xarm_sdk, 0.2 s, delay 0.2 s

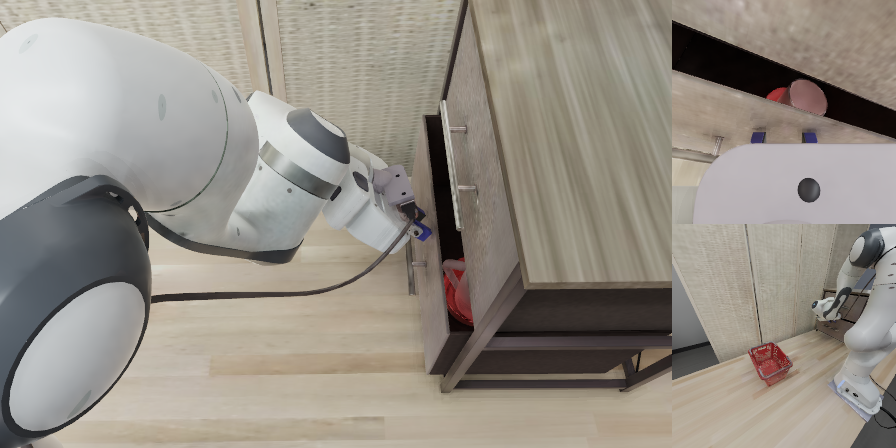R 397 -354 206, -17 -79 -59, -91 -9 39, 33. Camera 1 -250 868, 51 2 -86, 1 -100 -2
arm.set_servo_cartesian([396.8, -354.2, 206.3, 146.3, -44.9, -58.9])
arm.set_gripper_position(355)

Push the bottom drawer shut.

arm.set_servo_cartesian([406.0, -383.9, 205.0, 145.6, -45.6, -57.2])
arm.set_gripper_position(360)
